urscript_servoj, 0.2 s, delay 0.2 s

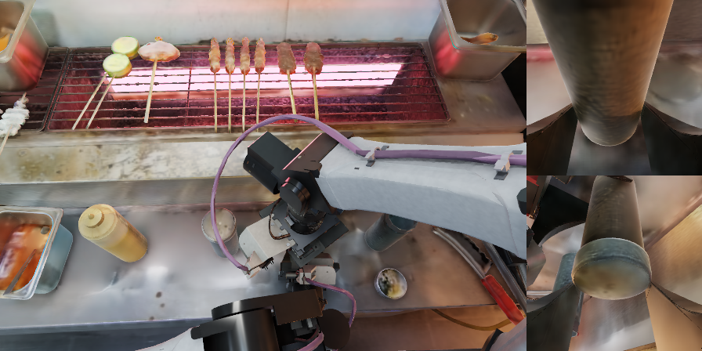R joints 45 110 65 -46 2 -79, 252 -97 149, 2 -4 -100, 83 56 -1, 61. L joints -79 165 68 83 -77 -13, 238 -86 28, 100 -3 -6, -3 -100 0, 58. Camera 59 9 708, 46 -2 -89, -2 -100 1
servoj([0.7837, 1.9169, 1.1388, -0.8104, 0.0426, -1.3749]) # right
rq_move(75) # right
servoj([-1.3817, 2.8762, 1.1912, 1.4482, -1.3433, -0.2306]) # left
rq_move(84) # left

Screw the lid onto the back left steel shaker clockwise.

servoj([0.7809, 1.9641, 1.1779, -0.7940, 0.0025, -1.0121]) # right
rq_move(111) # right
servoj([-1.3815, 2.8772, 1.1906, 1.4567, -1.3425, -0.2293]) # left
rq_move(125) # left
